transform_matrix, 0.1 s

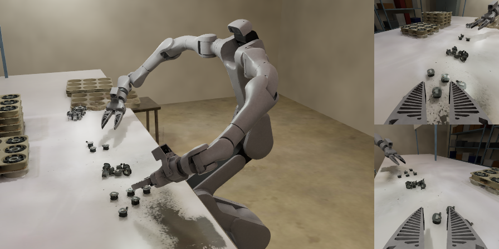R 424 -282 106, 45 78 -44, 87 -50 0, 57. L 428 355 99, 43 -72 -55, -86 -51 0, 58. Base. Camera 751 1663 820, -34 -88 -34, -93 36 0
right matrix: 0.218 0.868 0.446 0.424 0.377 -0.497 0.782 -0.282 0.900 -0.002 -0.436 0.106; gripper: 0.057
left matrix: 0.277 -0.862 0.425 0.428 -0.474 -0.507 -0.720 0.355 0.836 -0.002 -0.549 0.099; gripper: 0.058
base: 0.000 0.000 0.000

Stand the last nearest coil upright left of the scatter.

done
